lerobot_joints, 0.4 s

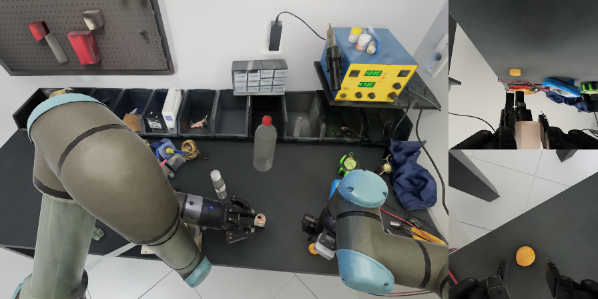R joints 82 -106 145 -130 -91 23, 306 -218 71, 0 0 -100, 51 86 0, 50. L joints 52 -52 140 -241 -138 22, 329 -41 124, 0 -95 -31, 100 1 0, 30. Camera 77 -3 761, 63 10 -77, 9 -99 -6
{"right_j1.pos": 81.7, "right_j2.pos": -105.5, "right_j3.pos": 144.5, "right_j4.pos": -129.6, "right_j5.pos": -90.8, "right_j6.pos": 22.7, "right_grip.pos": 57, "left_j1.pos": 51.6, "left_j2.pos": -51.7, "left_j3.pos": 140.5, "left_j4.pos": -241.5, "left_j5.pos": -138.3, "left_j6.pos": 21.7, "left_grip.pos": 35}

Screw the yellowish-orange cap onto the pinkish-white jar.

{"right_j1.pos": 81.6, "right_j2.pos": -97.2, "right_j3.pos": 148.6, "right_j4.pos": -142.0, "right_j5.pos": -90.8, "right_j6.pos": 22.6, "right_grip.pos": 57, "left_j1.pos": 51.6, "left_j2.pos": -51.7, "left_j3.pos": 140.5, "left_j4.pos": -241.5, "left_j5.pos": -138.3, "left_j6.pos": 21.7, "left_grip.pos": 0}
